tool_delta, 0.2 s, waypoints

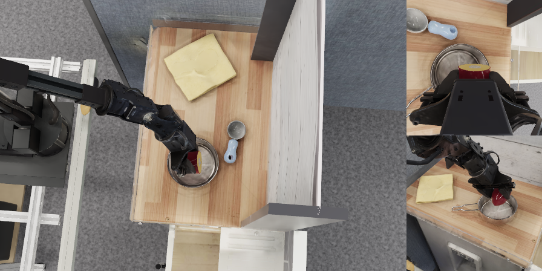R -27 885 153, 38 86 -34, -5 -35 -94, 40. Camera 959, 0 98 22, 100 0 0

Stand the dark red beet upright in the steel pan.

R500500502506486512487
